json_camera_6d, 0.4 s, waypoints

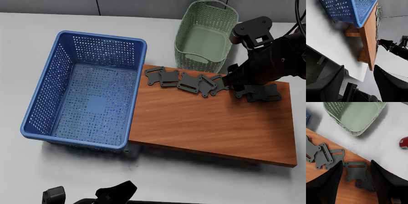R 200 -60 647, -12 7 99, 94 -31 14, 55. L -51 174 528, 62 -35 70, 30 -72 -63, 58. Camera 691, 0 -48 -88
{"right": {"position": [0.200, -0.060, 0.647], "rotation": [-0.320, -0.947, 0.029, 0.940, -0.314, 0.137], "gripper": 0.055}, "left": {"position": [-0.051, 0.174, 0.528], "rotation": [-0.726, -0.600, 0.336, 0.301, -0.717, -0.629], "gripper": 0.058}}

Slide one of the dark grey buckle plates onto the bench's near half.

{"right": {"position": [0.202, -0.042, 0.666], "rotation": [-0.308, -0.951, 0.028, 0.943, -0.302, 0.140], "gripper": 0.055}, "left": {"position": [-0.051, 0.174, 0.528], "rotation": [-0.722, -0.605, 0.336, 0.303, -0.713, -0.632], "gripper": 0.058}}
